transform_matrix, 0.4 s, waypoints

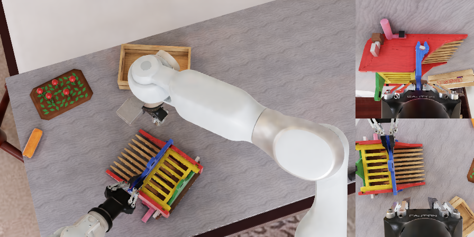R 581 -15 274, 7 5 -100, 82 56 9, 41. L 452 40 185, 55 -67 -50, 78 63 0, 10. Camera 164 15 1458, 32 -8 -95, -25 -97 0
right matrix: -0.561 0.825 0.072 0.581 0.828 0.558 0.051 -0.015 0.002 0.089 -0.996 0.274; gripper: 0.041
left matrix: -0.311 0.777 0.547 0.452 0.388 0.629 -0.674 0.040 -0.868 0.002 -0.497 0.185; gripper: 0.010

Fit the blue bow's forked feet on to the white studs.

right matrix: -0.562 0.824 0.072 0.581 0.827 0.559 0.052 -0.015 0.003 0.089 -0.996 0.274; gripper: 0.042
left matrix: -0.302 0.780 0.548 0.450 0.397 0.626 -0.671 0.038 -0.867 0.015 -0.499 0.186; gripper: 0.023
